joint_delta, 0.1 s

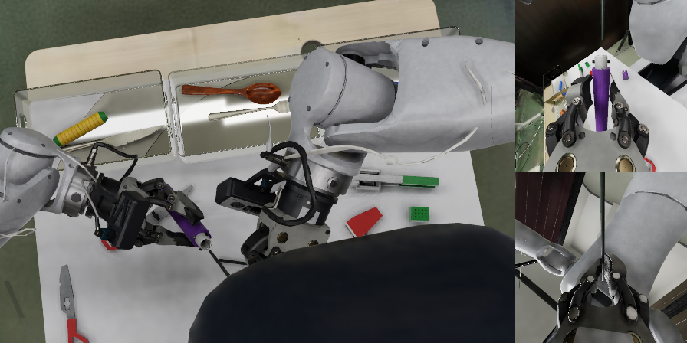R joints 19 -63 -28 -106 100 37 61, 147 36 421, -81 50 -30, -31 -81 -50, 4. L joints 21 -41 16 -78 99 -29 71, 260 118 231, -44 -86 -25, -81 50 -31, 29. Camera 187 34 1117, 16 -2 -99, -15 -99 0

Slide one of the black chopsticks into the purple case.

R496488495516495495507496 L500500500500500500500471
